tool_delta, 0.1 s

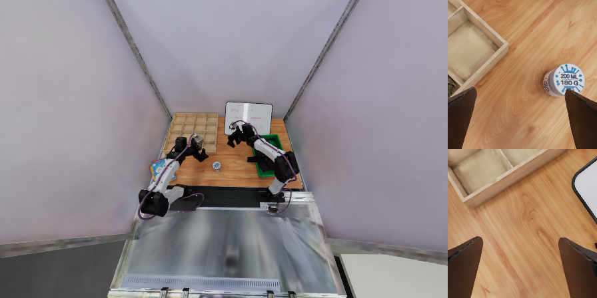R 49 791 552, -72 52 46, 56 4 83, 82. L -150 776 436, 70 51 50, 64 -13 -76, 90. Camera 953, -1 86 51, 100 1 0

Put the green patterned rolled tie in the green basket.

R539477535512514489501 L489517517487505512500
